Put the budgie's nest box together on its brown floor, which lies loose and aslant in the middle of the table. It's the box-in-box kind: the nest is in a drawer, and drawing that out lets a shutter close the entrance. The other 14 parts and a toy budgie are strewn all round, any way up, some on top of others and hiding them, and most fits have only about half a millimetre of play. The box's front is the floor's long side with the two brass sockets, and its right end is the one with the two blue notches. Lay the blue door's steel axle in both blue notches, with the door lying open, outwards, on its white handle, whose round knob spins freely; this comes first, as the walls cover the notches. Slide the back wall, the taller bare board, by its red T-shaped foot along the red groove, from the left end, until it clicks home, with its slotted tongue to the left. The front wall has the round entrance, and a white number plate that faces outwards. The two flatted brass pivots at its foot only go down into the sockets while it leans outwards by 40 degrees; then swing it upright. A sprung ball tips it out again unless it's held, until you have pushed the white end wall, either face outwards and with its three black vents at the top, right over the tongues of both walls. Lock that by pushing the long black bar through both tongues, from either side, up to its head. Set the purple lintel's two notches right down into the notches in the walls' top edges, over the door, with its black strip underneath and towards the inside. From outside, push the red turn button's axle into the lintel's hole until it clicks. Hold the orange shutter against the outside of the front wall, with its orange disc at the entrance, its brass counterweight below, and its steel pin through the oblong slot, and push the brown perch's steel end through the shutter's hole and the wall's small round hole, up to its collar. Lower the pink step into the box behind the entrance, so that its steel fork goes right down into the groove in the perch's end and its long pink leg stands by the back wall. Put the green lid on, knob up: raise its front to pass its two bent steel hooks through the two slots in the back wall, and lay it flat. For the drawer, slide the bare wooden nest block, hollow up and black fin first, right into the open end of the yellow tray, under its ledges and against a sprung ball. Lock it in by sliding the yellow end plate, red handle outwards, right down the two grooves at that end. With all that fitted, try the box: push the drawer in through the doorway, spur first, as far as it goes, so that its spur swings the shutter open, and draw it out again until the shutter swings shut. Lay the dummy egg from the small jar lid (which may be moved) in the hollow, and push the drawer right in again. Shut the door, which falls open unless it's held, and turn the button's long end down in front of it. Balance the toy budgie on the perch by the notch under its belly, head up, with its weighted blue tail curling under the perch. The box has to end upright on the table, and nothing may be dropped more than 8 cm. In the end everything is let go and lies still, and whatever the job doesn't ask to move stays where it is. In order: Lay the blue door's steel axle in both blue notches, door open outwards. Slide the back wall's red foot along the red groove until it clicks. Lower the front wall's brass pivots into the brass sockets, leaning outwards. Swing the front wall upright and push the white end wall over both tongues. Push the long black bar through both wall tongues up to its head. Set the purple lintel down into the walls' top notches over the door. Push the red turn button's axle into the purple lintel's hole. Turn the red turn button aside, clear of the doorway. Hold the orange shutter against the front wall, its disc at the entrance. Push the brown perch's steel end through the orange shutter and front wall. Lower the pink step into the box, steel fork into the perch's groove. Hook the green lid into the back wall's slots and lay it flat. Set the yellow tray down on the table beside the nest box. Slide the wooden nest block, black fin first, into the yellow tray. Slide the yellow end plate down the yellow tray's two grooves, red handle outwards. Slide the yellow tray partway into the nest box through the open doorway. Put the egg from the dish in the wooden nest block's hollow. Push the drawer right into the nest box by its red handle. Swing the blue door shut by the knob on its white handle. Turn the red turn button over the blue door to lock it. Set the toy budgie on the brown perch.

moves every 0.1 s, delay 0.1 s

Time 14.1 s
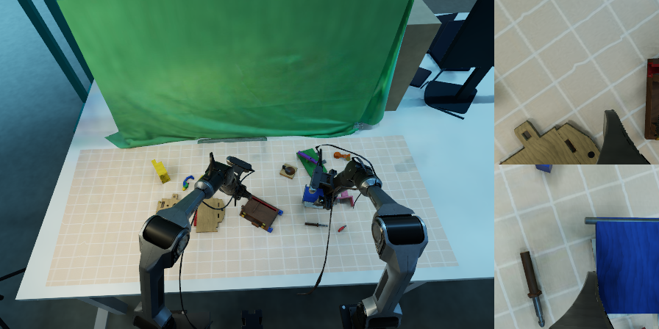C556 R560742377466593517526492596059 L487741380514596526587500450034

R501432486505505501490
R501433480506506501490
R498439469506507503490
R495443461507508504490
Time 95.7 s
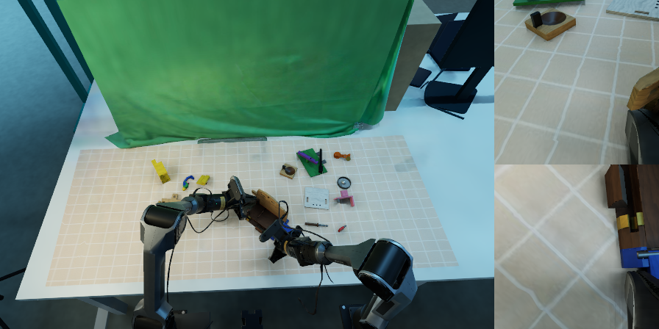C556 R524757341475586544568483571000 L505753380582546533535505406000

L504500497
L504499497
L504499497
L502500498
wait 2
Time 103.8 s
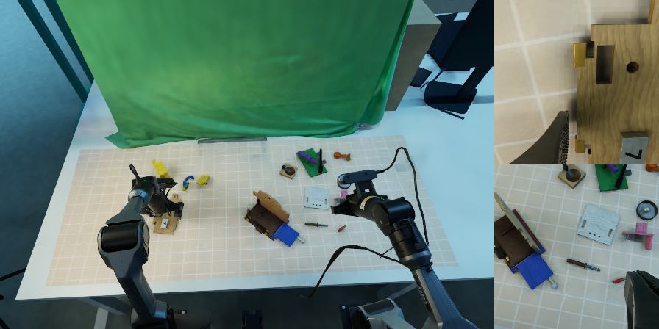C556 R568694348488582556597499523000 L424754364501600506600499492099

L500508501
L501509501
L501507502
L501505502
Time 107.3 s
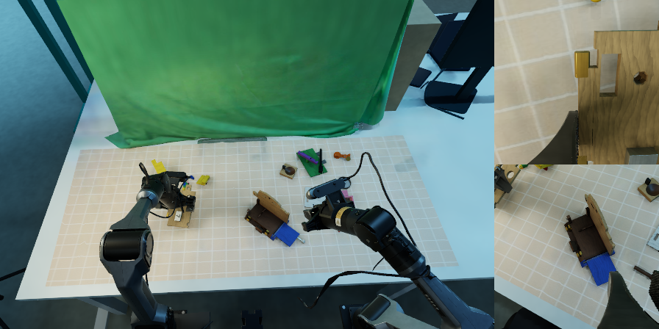C556 R539687335461577551587511549026 L440745368510598517599492488085

R474487487503493506500 L530472511513500493490
R472486483503492506500 L533470509513500492490
R467485478502490507500 L540467509515500490490
R476487485502493506500 L531471509513500492490
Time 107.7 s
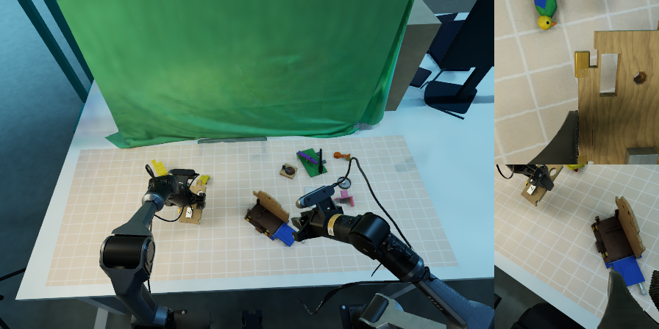C556 R531684329452575547581516557026 L450741369517595526598487485085

R476488485502493506500 L531470507513499492490
R474488482501492506500 L533467505513499491490
R469488477501491507500 L539463504514500489490
R477490484501493506500 L529468505512500491490
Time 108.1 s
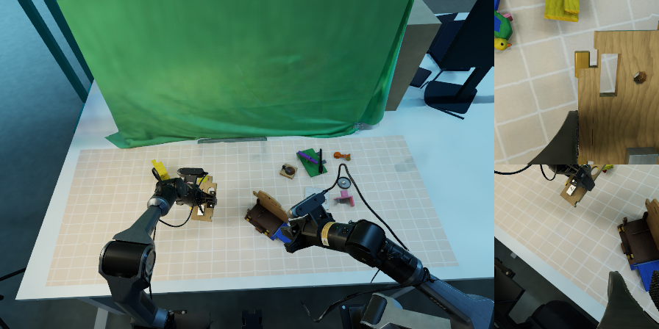C556 R523682322444572541574521564026 L461736370524591534597481483085

R479494488501495505500 L529467503512499491490
R479496489501495504500 L532465501513499490490
R475498485500494504500 L538461499514499488490
R481499490500495503500 L528466501512499490490
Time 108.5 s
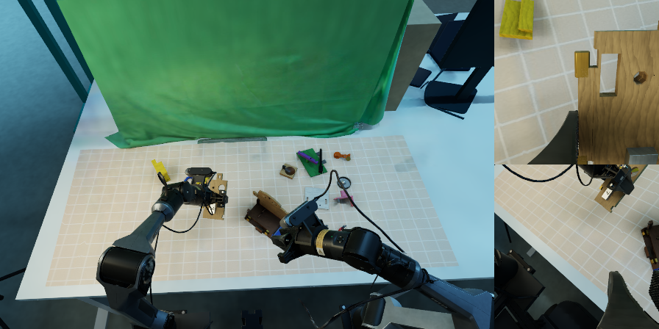C556 R517680316438569537568525569026 L471730369532586540595474480085

R484502495500497502500 L528465499512498489490
R485505498500498501500 L530463496512498487490
R483508498500498501500 L535458493513498485490
R487507500 L526464496511498488490
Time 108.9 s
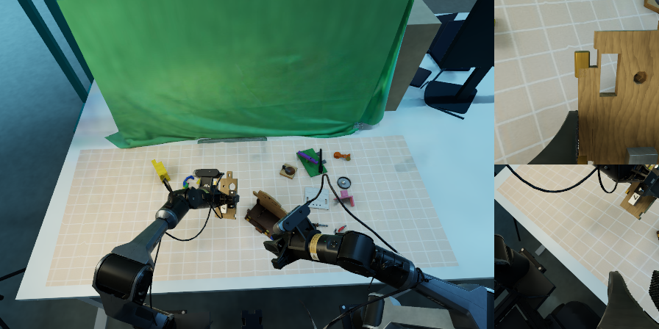C556 R513681313435568534565527571026 L481725367540579547592466478085

R492504501 L524462494510498488490
R495501502 L526460491511497486490
R496501501 L530456487511497484490
R496501501 L522462492510497487490
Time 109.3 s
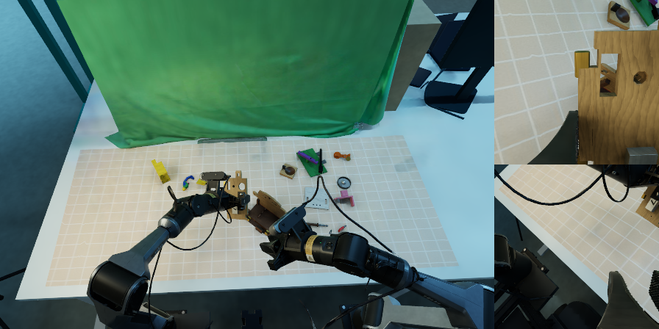C556 R511682313434568533565528571026 L489719364547572551588459476085

R496501501 L519461490509497486490
R497501501 L520458486509496484490
R498501501 L523455481509496482490
L522453478509495481490
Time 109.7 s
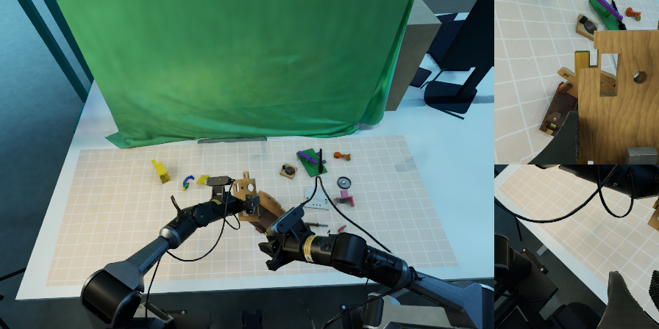C556 R510682313434567534565527571026 L498712358556561557582448475085

L519453475508494479490
L514456477506494480490
L509456475505493479490
L505457472504493478490
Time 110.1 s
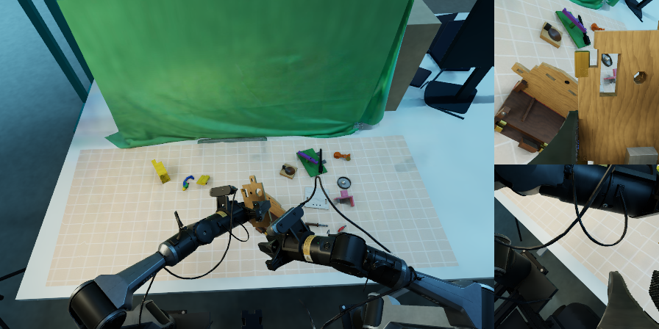C556 R510682313434567534565527571026 L506703349563548561573436476085

L502462477504494481490
L496465475501492480490
L491466471499491478490
L484471467496490477490
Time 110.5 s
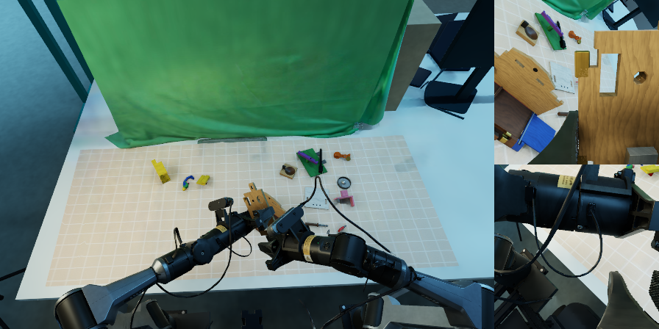C556 R510682313434567534565527571026 L508697339567536565561424480085

L478477470494489478490
L481481482496491484490
L480487488496491487490
L481489490496492489490
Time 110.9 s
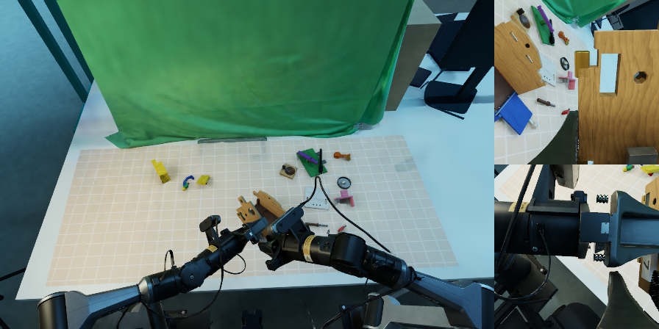C556 R510682313434567534565527571026 L504695329566529569548413491085

L481491490496493490490
L483491492497494491490
L485491495498495492490
L487490496499496493490
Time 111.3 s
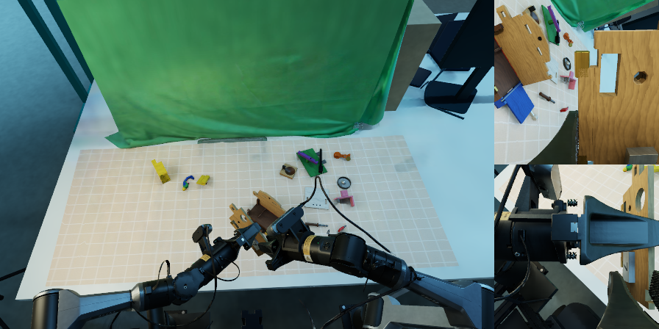C556 R510682313434567534565527571026 L500696325564529571543410499085

L488490497499496493490
L489490498499497494490
L489491498499497494490
L490491498499497494490
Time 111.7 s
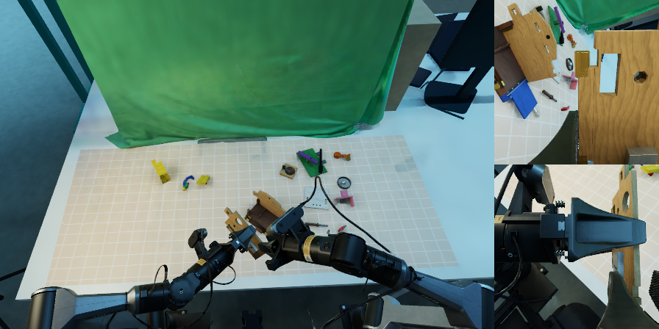C556 R510682313434567534565527571026 L497698324562530572541409503085

L492490499500497495490
L494488501501498495490
L495487501501498495490
L496487501502499496490
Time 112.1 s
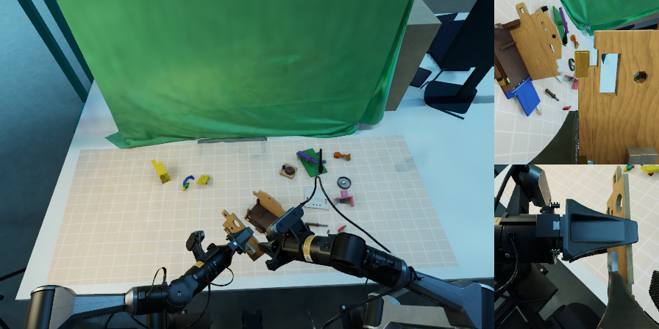C556 R510682313434567534565527571026 L496698323562531573540408505085

L497486501502499496490
L497486502502499496490
L497488501502499496490
L499491501
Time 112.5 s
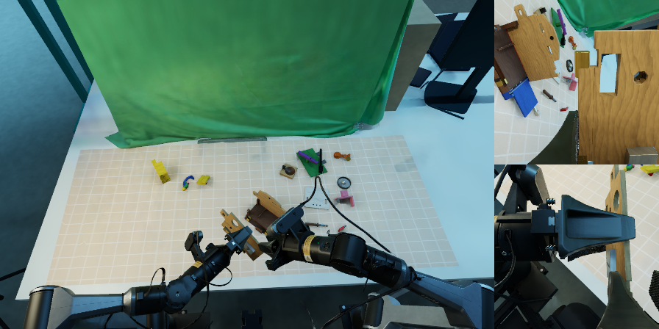C556 R510682313434567534565527571026 L495697323562529573538408505085

L500493501
L501495500
L501497500
hold
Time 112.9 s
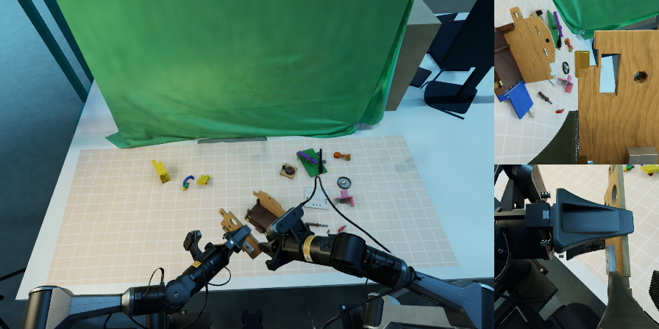C556 R510682313434567534565527571026 L495696323562527574536407505085

hold
hold
hold
hold
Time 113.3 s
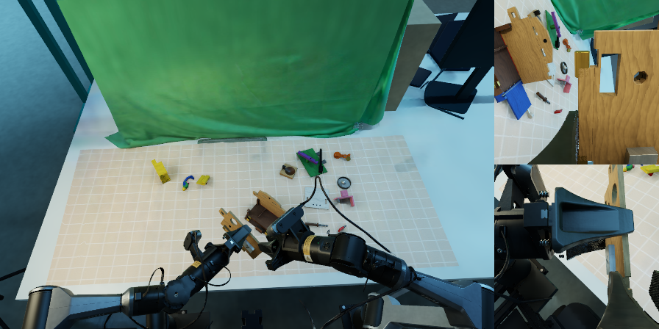C556 R510682313434567534565527571026 L495695323562527574536407504085

R496505503500498500500
R492510506
R488514508
R487513508
R491509506
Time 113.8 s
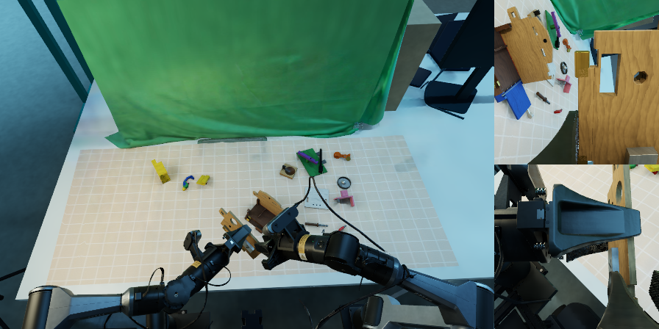C556 R508685314434568533564527572026 L495695323562527574536407504085

R492507505
R494506504
R494506505
R494505505
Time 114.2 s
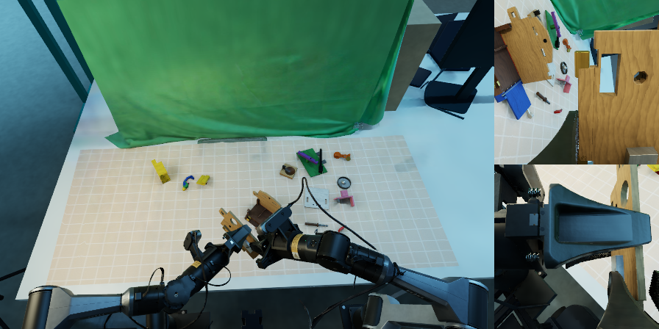C556 R505688315434568532563527573026 L495695323562527574536407504085

R494505505
R494505504
R495504504
R498502503
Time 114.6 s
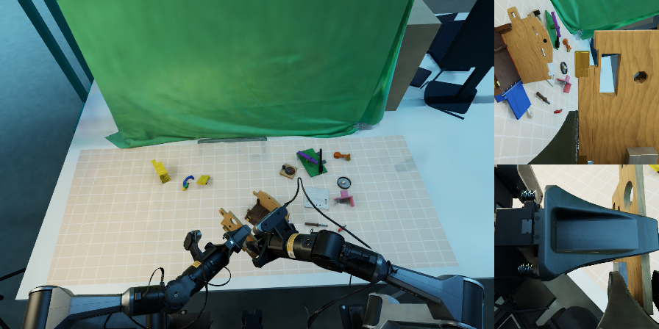C556 R502690317434568532563527572026 L495695323562527574536407504085

R499501502
hold
hold
R501500501499500500475
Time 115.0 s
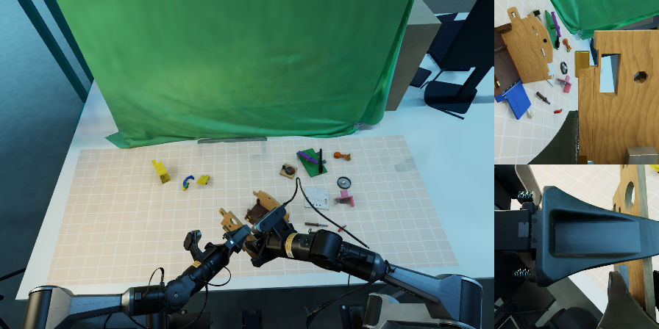C556 R502691317434568532563527573026 L495695323562527574536407504085

R501500501499500500475
R500500500500500500489
R500499499500500500495
R500499499499500500495
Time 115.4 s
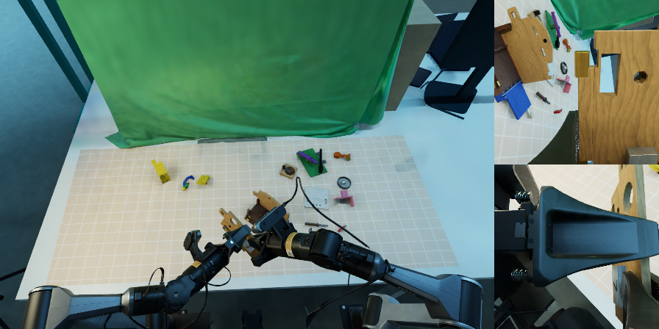C556 R502691317434568532563527573006 L495695323562527574535407504085

R500499499499500500495
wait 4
L500499500500500501514
L500500500500500501513
L500499500500500501511
R500498501
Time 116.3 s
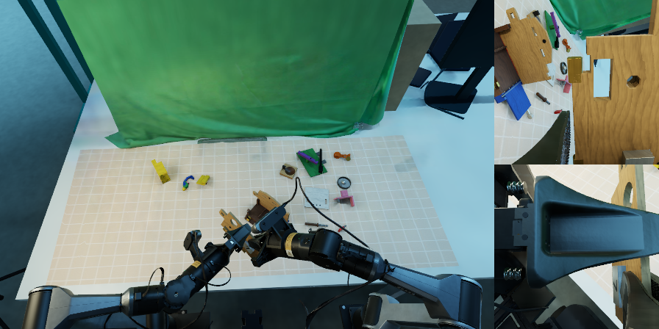C556 R502692317435569531563527572006 L495695323562527574536407503096

R499497502
R499497502
R500497502
R500498501
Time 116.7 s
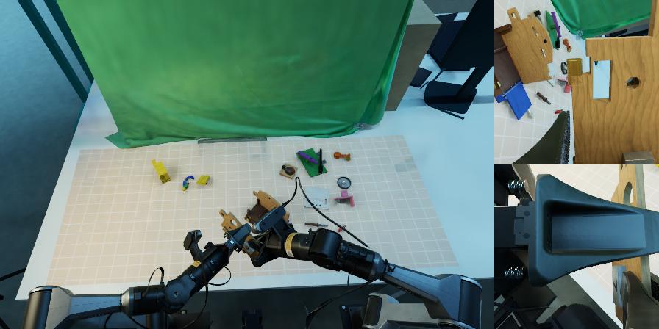C556 R502692317435569531563528572006 L495695323562527574536407504097

hold
R500499501
hold
hold
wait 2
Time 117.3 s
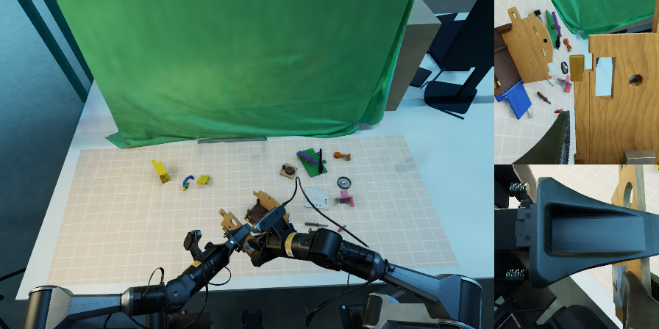C556 R502691317434568531563528572006 L495695323562527574536407504097

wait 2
L496499495
L491497490499501500500
L485494485499502499500
L481492482499502499500
